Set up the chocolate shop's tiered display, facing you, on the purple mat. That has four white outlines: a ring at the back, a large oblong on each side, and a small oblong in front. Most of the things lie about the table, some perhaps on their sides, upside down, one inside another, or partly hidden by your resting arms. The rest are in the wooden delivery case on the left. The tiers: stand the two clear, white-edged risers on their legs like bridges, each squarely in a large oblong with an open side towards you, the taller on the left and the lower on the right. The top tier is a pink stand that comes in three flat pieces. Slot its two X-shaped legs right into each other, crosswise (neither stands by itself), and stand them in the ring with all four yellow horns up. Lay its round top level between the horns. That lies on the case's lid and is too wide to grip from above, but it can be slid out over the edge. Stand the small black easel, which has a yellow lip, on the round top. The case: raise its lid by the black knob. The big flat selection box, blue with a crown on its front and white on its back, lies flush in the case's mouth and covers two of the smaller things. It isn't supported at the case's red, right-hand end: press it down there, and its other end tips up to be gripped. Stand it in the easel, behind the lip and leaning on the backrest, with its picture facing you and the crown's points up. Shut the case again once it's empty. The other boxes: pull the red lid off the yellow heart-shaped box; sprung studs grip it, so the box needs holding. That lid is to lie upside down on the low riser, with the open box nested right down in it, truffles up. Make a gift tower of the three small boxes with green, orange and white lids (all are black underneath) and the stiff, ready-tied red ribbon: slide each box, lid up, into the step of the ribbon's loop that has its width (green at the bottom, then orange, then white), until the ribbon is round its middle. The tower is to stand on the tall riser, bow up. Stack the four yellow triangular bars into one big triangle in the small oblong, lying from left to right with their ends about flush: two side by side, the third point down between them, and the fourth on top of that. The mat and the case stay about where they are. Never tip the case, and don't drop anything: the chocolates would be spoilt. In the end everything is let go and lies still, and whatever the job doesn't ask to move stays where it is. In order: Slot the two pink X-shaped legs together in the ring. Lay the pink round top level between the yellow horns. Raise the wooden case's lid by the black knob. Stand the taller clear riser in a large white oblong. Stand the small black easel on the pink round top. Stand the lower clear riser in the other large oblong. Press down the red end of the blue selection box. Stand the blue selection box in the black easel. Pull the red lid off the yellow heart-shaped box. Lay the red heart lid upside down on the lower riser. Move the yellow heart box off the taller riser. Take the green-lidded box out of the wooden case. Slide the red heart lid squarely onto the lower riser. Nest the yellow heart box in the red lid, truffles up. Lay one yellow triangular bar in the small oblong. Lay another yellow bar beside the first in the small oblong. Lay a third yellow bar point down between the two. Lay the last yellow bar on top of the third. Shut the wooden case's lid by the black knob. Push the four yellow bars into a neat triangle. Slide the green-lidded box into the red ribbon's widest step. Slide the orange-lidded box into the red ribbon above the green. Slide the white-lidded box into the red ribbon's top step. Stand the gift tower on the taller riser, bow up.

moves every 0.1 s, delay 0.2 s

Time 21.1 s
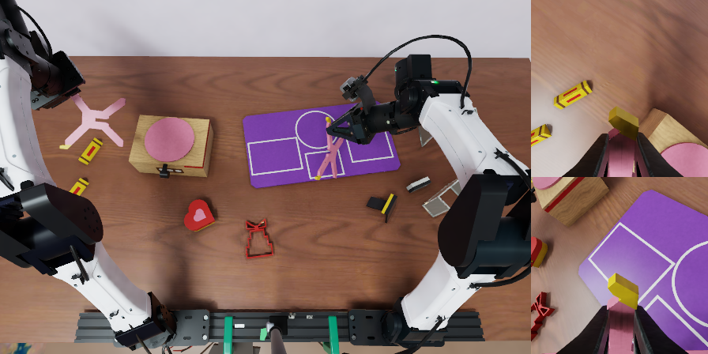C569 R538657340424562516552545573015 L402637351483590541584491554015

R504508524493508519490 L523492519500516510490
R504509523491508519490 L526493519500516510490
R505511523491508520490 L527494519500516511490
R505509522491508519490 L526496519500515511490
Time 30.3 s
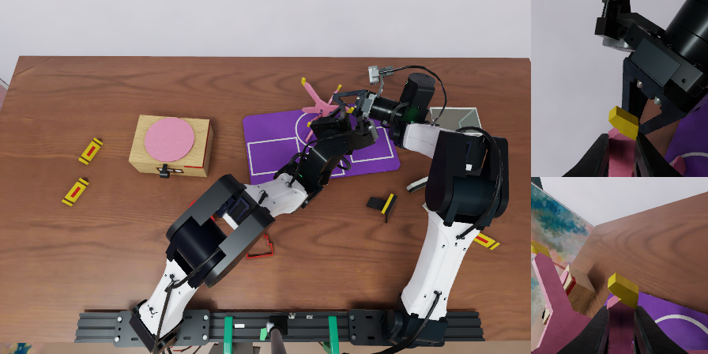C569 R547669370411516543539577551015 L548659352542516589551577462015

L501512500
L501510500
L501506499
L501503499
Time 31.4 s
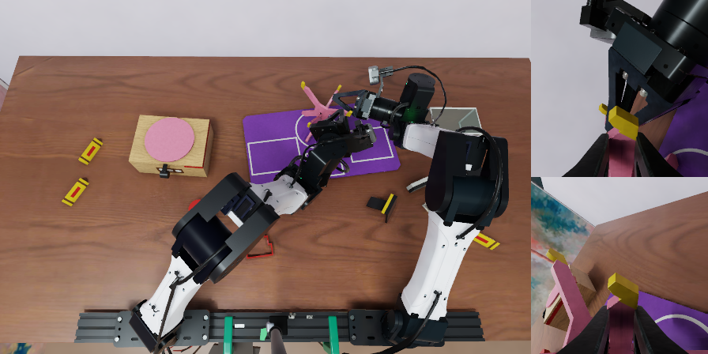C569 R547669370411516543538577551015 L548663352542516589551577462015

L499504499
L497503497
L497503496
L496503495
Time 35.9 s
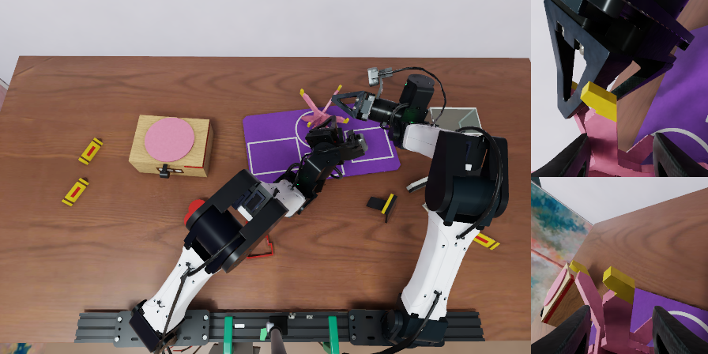C569 R547671369411517543539577550038 L546675352542519589549578461038

R523485489503499500500 L493480475502500497500
R528481486505499499500 L492478468503500497500
R524477488507498499500 L495478471503500497500
R517474492510498498500 L496480480502499497500
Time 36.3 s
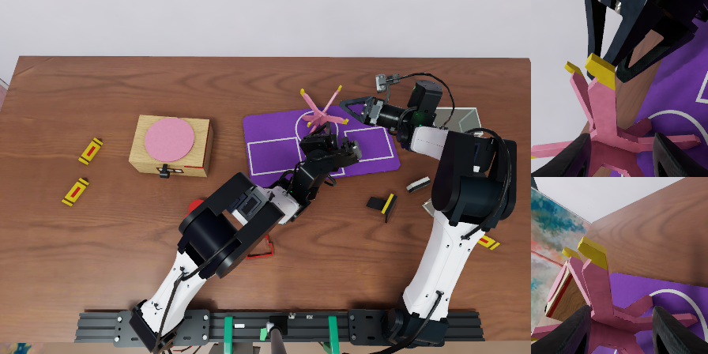C569 R554674367412519543538581544038 L543675347542519589548578460038

R496463497508497498500 L488482482500499498500
R481453500505497499500 L479482478499499498500
R474444503503498499500 L475481475498500498500
R476451503 L483481481499500497500
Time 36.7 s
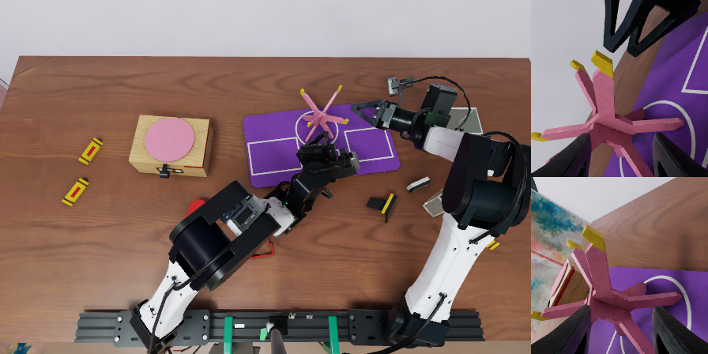C569 R559672364412519543539581544038 L540673340543520588547578459038

R476453504501500499494 L479484488497500498507
R477453504499502499494 L472489491494501499507
R473446505498502499500 L466490491492502500500
R478449505 L473487496494501498500
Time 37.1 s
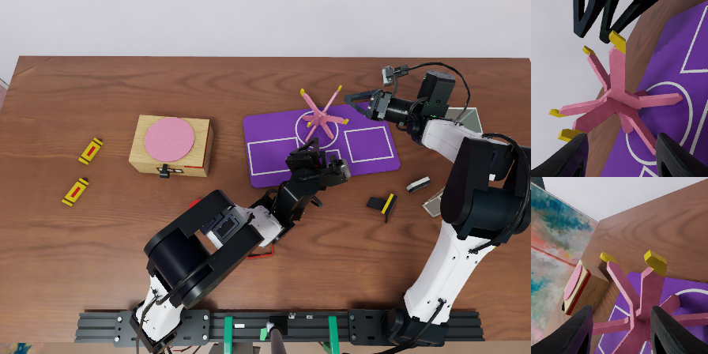C569 R552662364411520541538582542034 L533671334543524587545578456042

R477449504502502499500 L473488499493503498500
R475451502501502499500 L468493499490504499500
R470449500499502500500 L460494500488504500500
R476453501 L474490500493504498500
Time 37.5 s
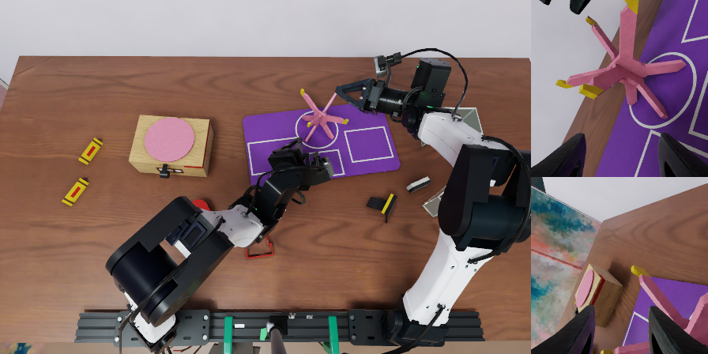C569 R544654364411523540539584537033 L522670333542534584542575449044

R475457500501503500500 L477489498493505498500
R471462498499504500500 L472495496490506500500
R463463495498504501500 L462494499489506501500
R471467495499503501500 L475490499495506500500
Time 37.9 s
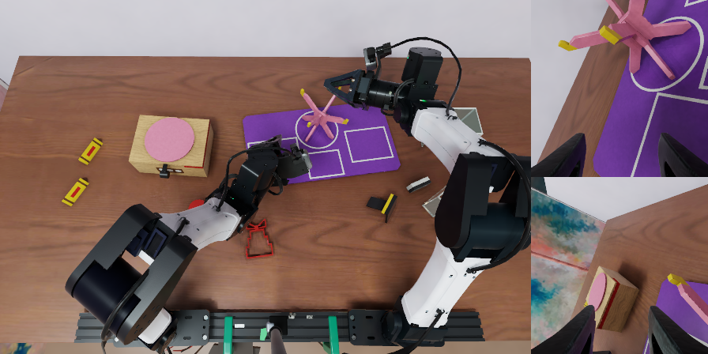C569 R536647363412525540539586533033 L510670335542546579539569439044

R472474494498504502500 L478490498495507500500
R469481492496505502500 L475493497492508502500
R461485488494505503500 L465490502491507502500
R469485489495504502500 L480480507498506499500
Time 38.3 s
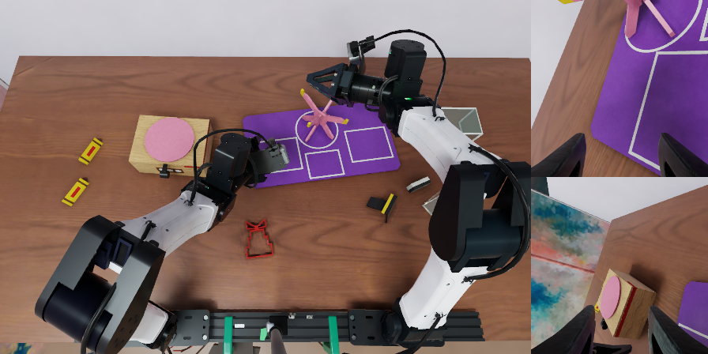C569 R526642362412526540539588529033 L498672334541558570536561429044

R470483489495505503500 L483475509500507499500
R470482488495506504500 L478479506496508500500
R464482485494506505500 L467480508495507501500
R471483486496505504500 L479478509500507500500
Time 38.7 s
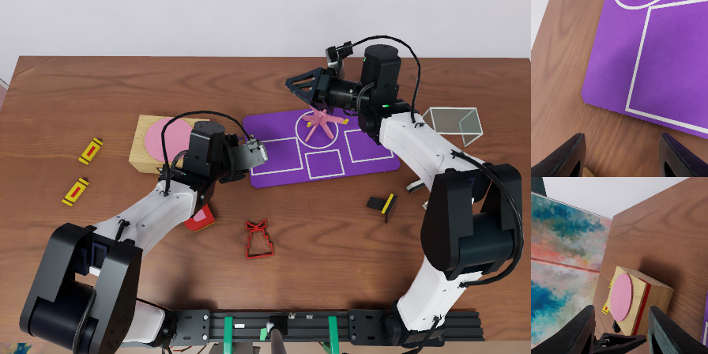C569 R514642359412527540537590522033 L486674334540569561532552421044

R473486487496505505500 L480479509500508500500
R474489488496506505500 L475483506496508501500
R470492486494507506500 L465485509494507502500
R476490488496505505500 L478488510497507501500
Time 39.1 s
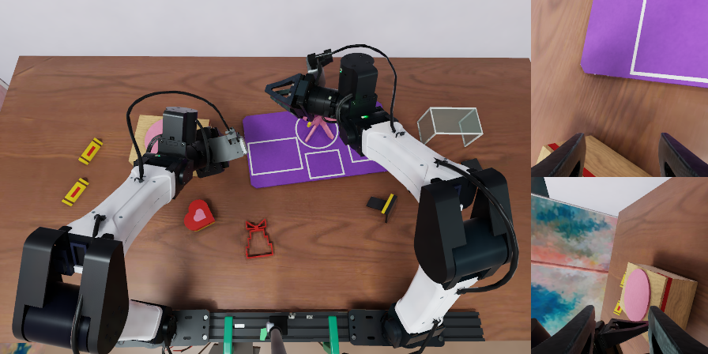C569 R503642354412526540534593515033 L475672335540576552529544415044

R480496490496505505500 L478494509496508502500
R481501492497506505500 L474496506493508502500
R478510491496506505500 L464495509492507503500
R482510492495504504500 L475494510497506502500
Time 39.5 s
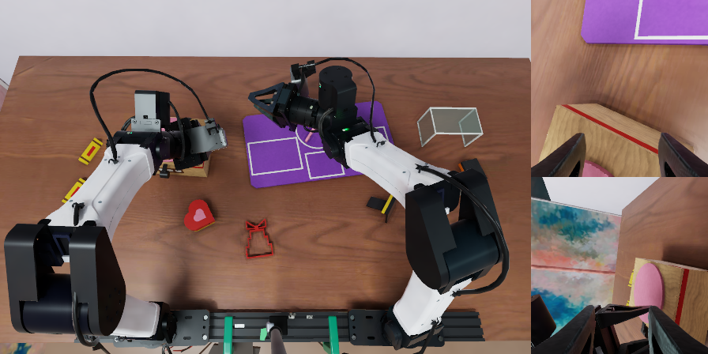C569 R495644351412524541531595510033 L464670336539582542525535410044

R485523493494504503500 L475494510498507502500
R486535495494504503500 L472496506494507502500
R483545492492504503500 L462497509492506503500
R486537493492503502500 L472497510496506502500
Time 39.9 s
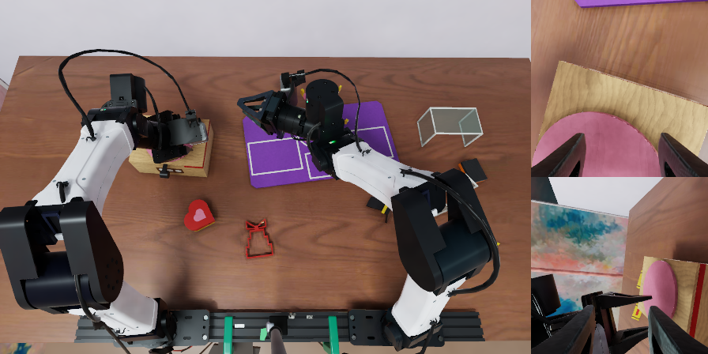C569 R489645348412520542526596509033 L455669337537587533521527406044

R488534490493503502500 L472497509496506503500
R488530489495504504500 L469498506493506504500
R486536486494504504500 L461499509493505505500
R489535488493503502500 L467501508495505505500
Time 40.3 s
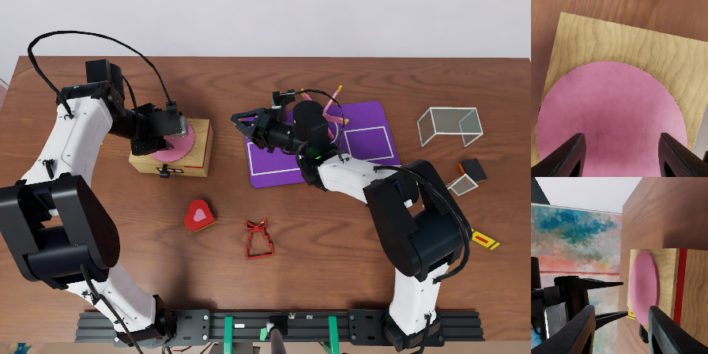C569 R484658345412519543523597504033 L443669338536591521517515403044

R492531489493503502500 L471502506496505505500
R495521491496503502500 L476501505496505504500
R494520490496503502500 L477501505496504504500
R494520490496503502500 L478502504496503503500
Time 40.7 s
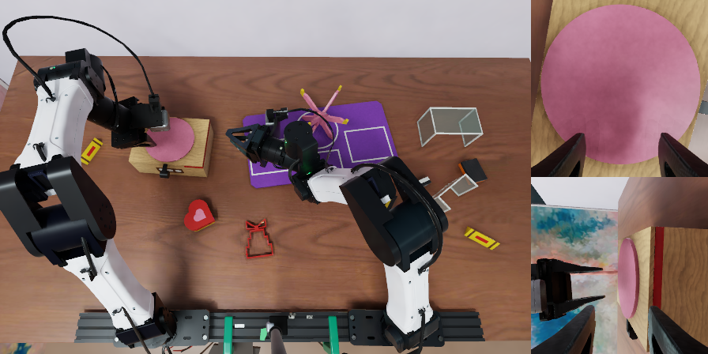C569 R481668341412518543520598499033 L433668340534593512513507401044

R495517492496503501500 L482502503497502503500
R496515493496502501500 L485502503498502503500
R497511495497502501500 L487502502497502502500
R497511494498502501500 L488502502497502502500
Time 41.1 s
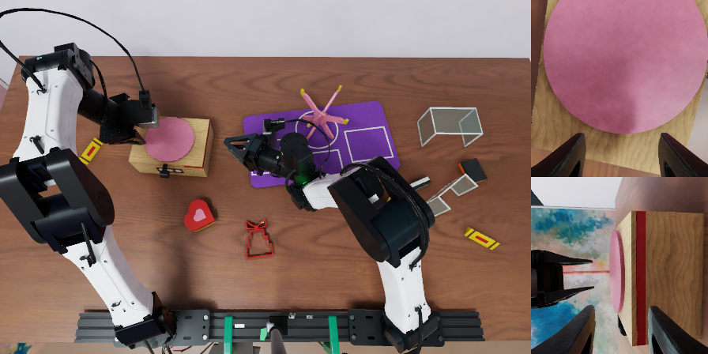C569 R479673338412518544518598496033 L427668341532595507511503401044

R497511494 L487503502497501502500
R496512493498502501500 L487503501497501502500
R497509495 L490503501
R498507496 L493503501
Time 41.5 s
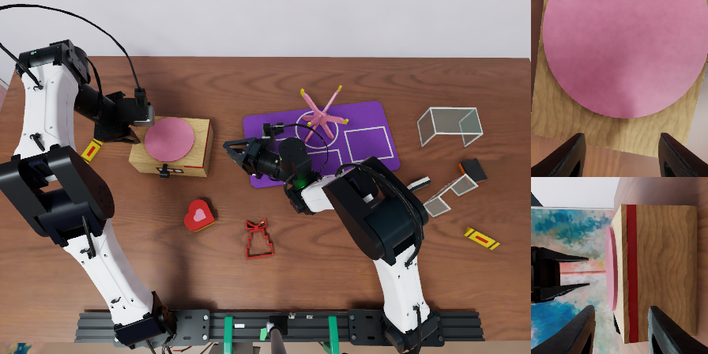C569 R479675337412517544517599495033 L424668341530595503510500400044

R499504498 L496503500
R499503498 L497502500
R499503498 L498502500
R499503498 L498502500
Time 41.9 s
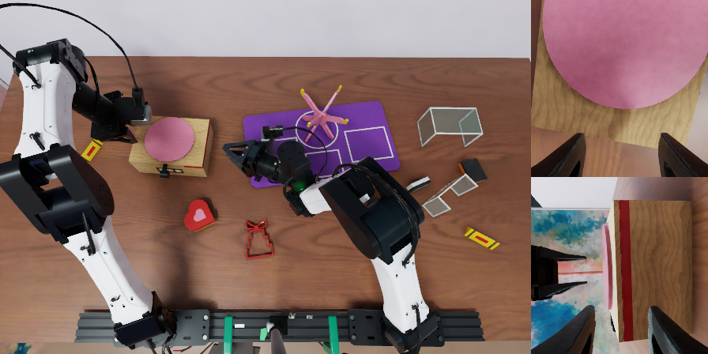C569 R478676336412517544516599494033 L422668341529596502509500400044

R499504498
R500502499
hold
hold
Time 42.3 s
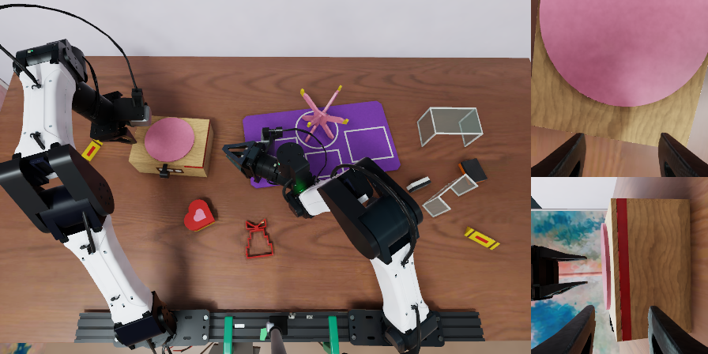C569 R478677336412517545516598494033 L422669341529596502509499400044

hold
R489499505503499506500 L501506500500502500500
R479499509506499511500 L502513500500503500500
R472501513505499512500 L502513499500503500500
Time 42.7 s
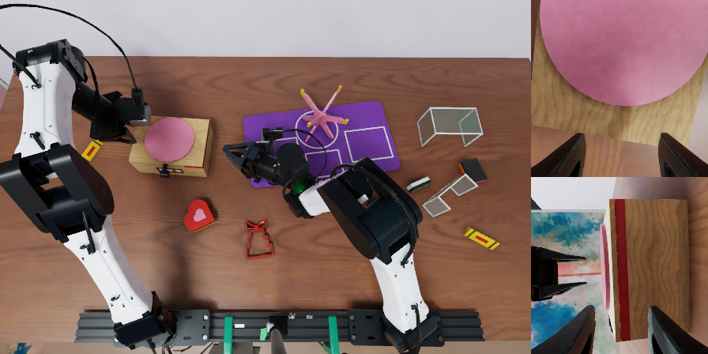C569 R478677336412516545515599494033 L422669341529596502509499400044

R472497514504500511500 L503512497
R476490515503500508500 L503508496
R480488515502501505500 L503507497
R487488512502501503500 L503511497
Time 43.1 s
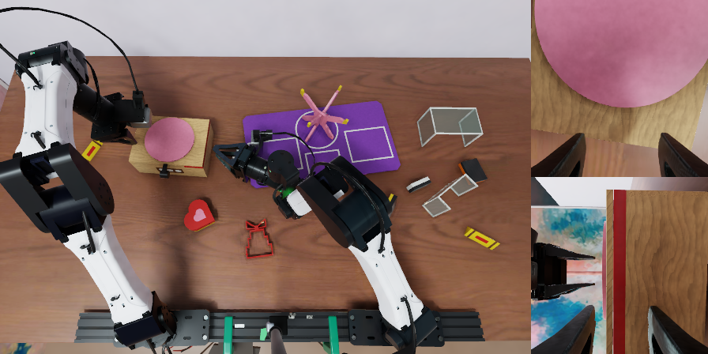C569 R470680338411505545505600499033 L422670341529596502507500400044

R492491509 L503516497
R496494507 L502516497
R496495506 L502515498
R496494506 L503511498
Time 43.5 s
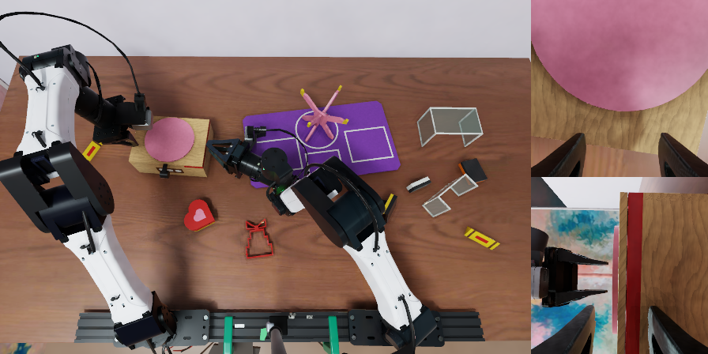C569 R467678340411501545502600501033 L422673341529596501506500400044

R496494506 L503508497
R497495504 L509505498
R499497502 L516504499
L522504499
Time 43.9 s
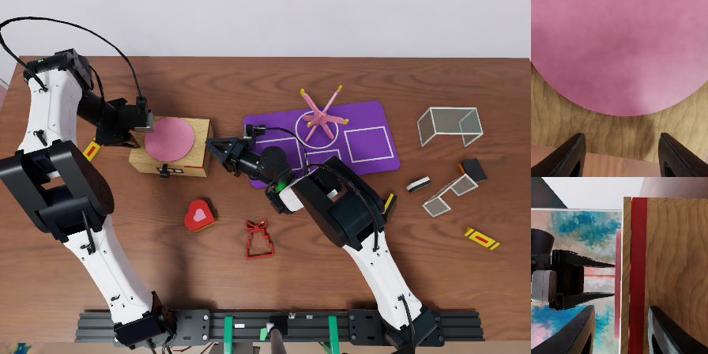C569 R466677341411501545501600501033 L422675341529596501506500400044

L526501499
L530498500
L533498499
L534498498
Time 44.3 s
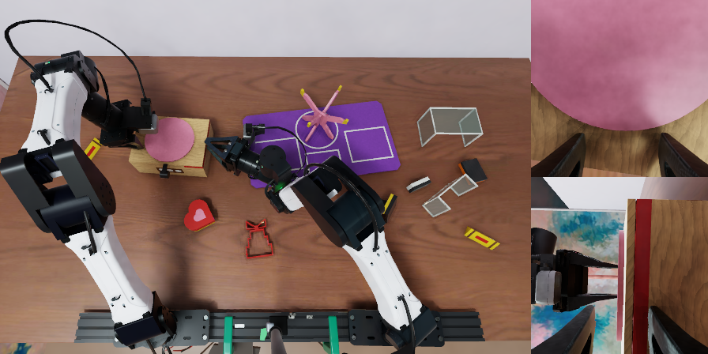C569 R466677341411501545501600501033 L424677342528596501506500400044

L535498498
L534498498499499497500
L532498497499499497500
L529498497499499497500
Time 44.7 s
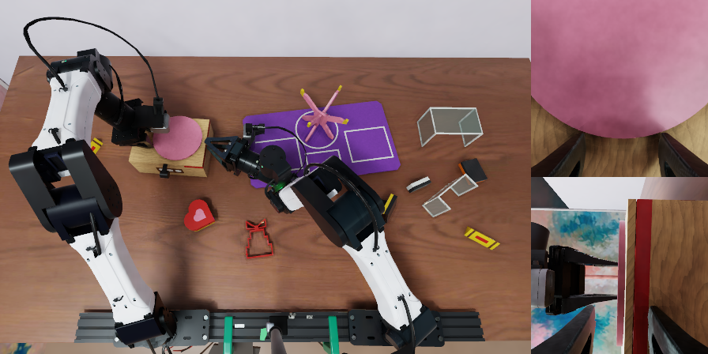C569 R466677341411501545501600501033 L429677342527596501506500400044

L525498497499500497500
L524498497499500497500
L524498497499500496500
L525498497499500496500
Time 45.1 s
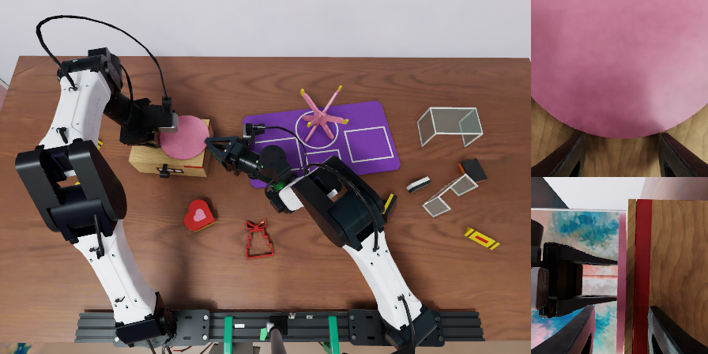C569 R466677341411501545501600501033 L434677343527596501507500400044

L527498497499500496500
L526498497500501497500
L523498496500501497500
L520498496499501496500
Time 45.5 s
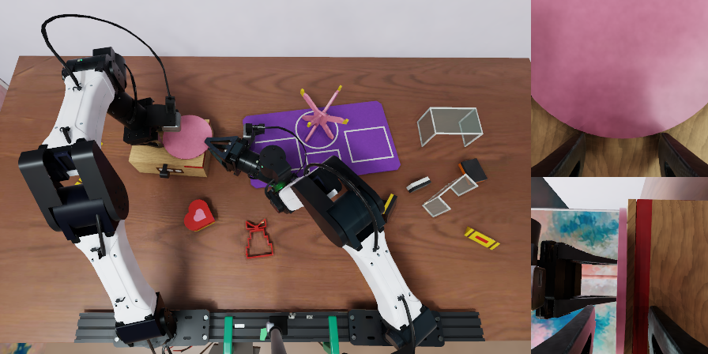C569 R466677341411501545501600501033 L436677343527596501507499400044

L518498496499500496500
L517498497499500496500
L517498497499500496500
L516498496499500497500
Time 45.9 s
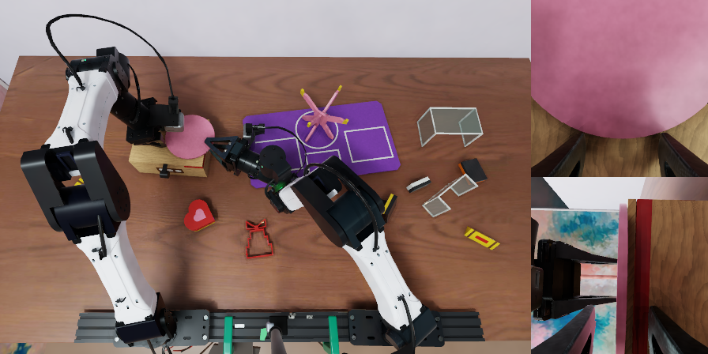C569 R466677341411501545501600501033 L437677343527596501507500400044

L511498497
L507498497
L504498499
L502498500
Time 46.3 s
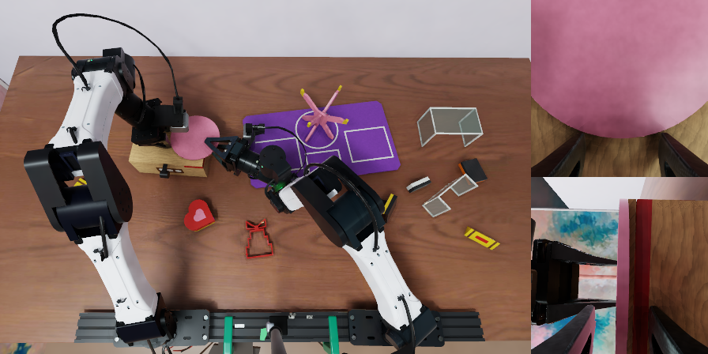C569 R466677341411501545501600501033 L441677342529596500507499400044

L501498500
hold
hold
hold
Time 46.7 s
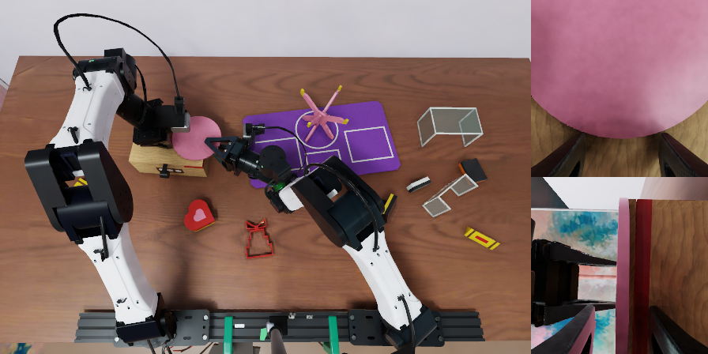C569 R466677341411501545501600501033 L442677342530596500507498400044

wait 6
L495484500
R500500500 L491470500
L489465503
R500500500500500500468 L489473506508492500500
R500500500500500500468 L490486497508484498500
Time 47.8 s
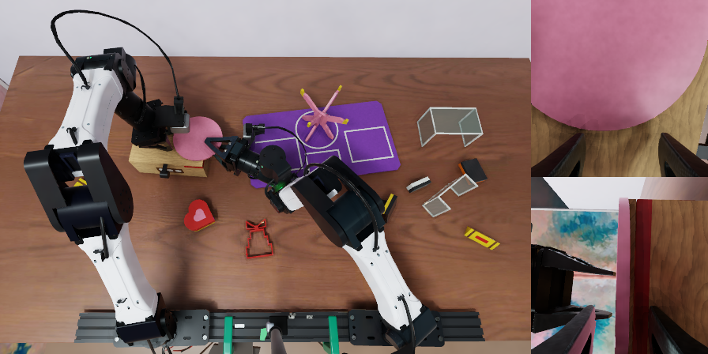C569 R466677341411501545501600501033 L442673340530595496507494400044

R500500500500500500490 L491492488507477496500
L490494484505473494500
L491496483504471493500
L492497483503470493500
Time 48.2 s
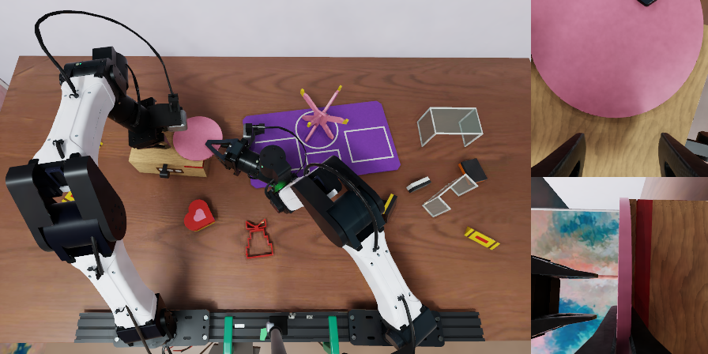C569 R466677341411501545501600501005 L442669338531595509519503402044

L493497484502469493500
L493497484502469492500
R500488500 L492497485503469492500
R500475500 L491498484503469492500
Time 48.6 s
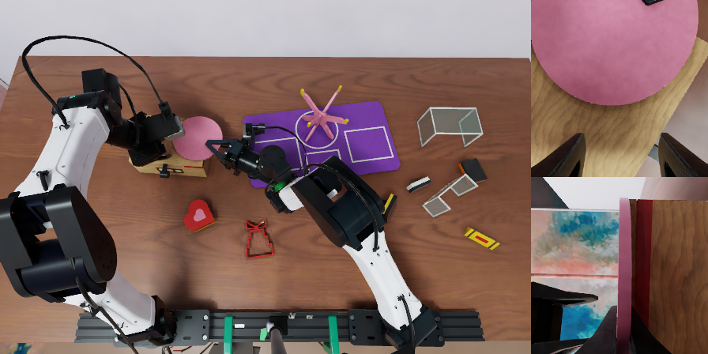C569 R466677341411501545501600501005 L442670331532592523544507411044

R500476500 L491498484503469492500
R501477499 L491499484502469492500
R502481498502500502496 L490499484502468492500
R502481498502500502496 L489500485502468493500
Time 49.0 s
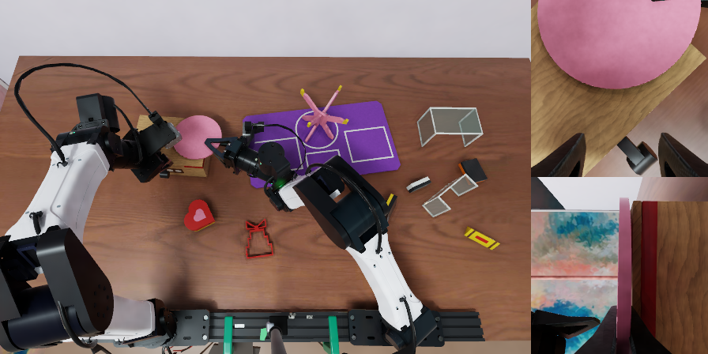C569 R466676341411503545503600499005 L442670325530588537567508427044

R501481498502500502496 L488500484502468494500
R502481498502500502496 L486501485502467494500
R501483499502500502496 L486502485502467495500
R501489499 L487502485502467495500
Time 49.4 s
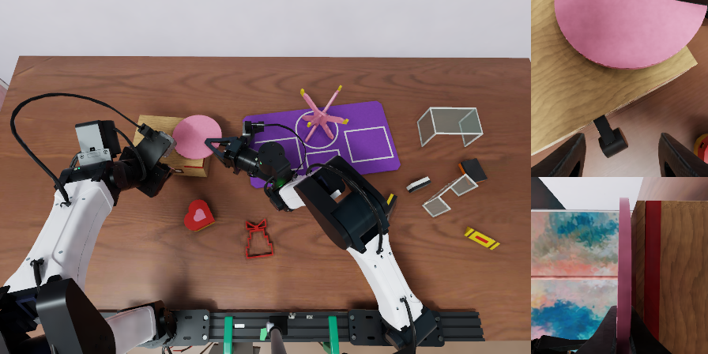C569 R466675341411503545503600500005 L443670319525584549585505448044

R501497499 L487502485502468495500
L488502487502471495500
L488501491501476497500
L489503499500483499500
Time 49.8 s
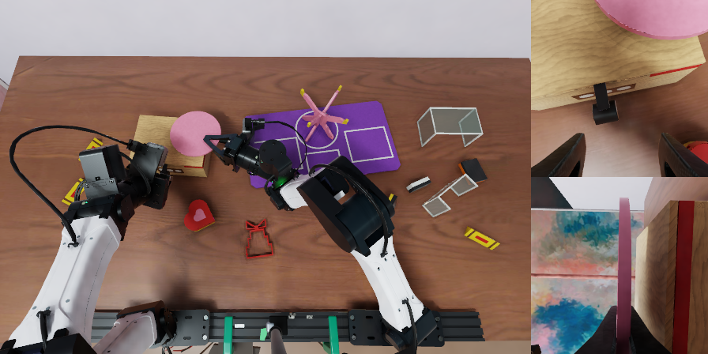C569 R466671341411501545501600501005 L442670313515580558597501474044

L489505505500488501500
L489507507499492502500
L490510506498494502500
L491512507498495502500
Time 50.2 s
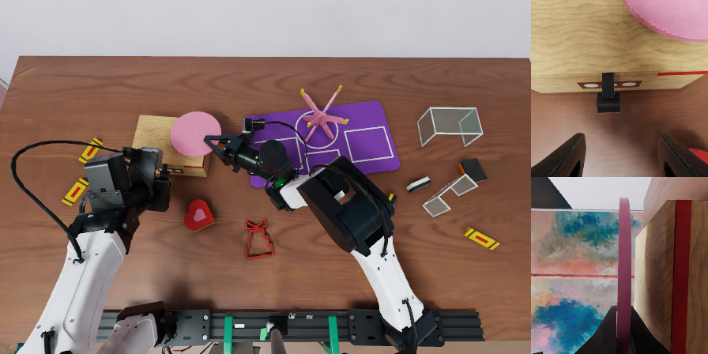C569 R466671341411501545501600501005 L442670312509578561599498488044

L492511506498496502500
L492509503497496503500
L492507502498496503500
L492505502498497503500
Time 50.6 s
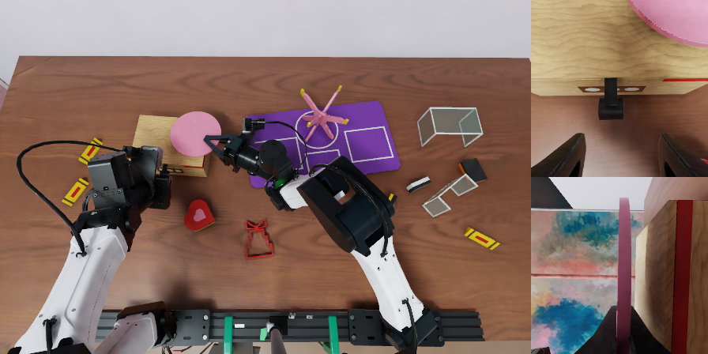C569 R466671341411501545501600501005 L442672313509578561599497489044

L491505502498497503500
L491505502498497503500
L492503503499497502500
L494500503
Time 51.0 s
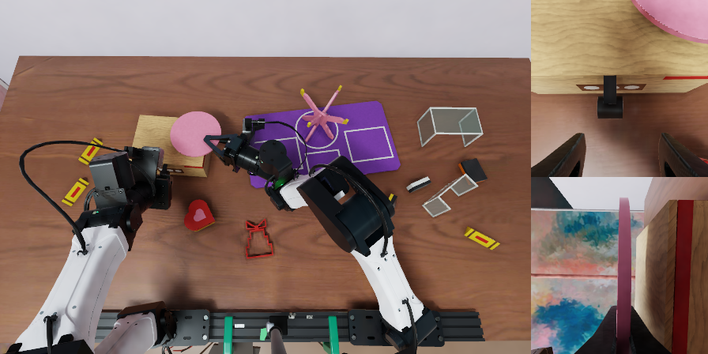C569 R466671341411501545501600501005 L442673313508579560599497490044

L496498503
L498497502
L499497502
L499497503
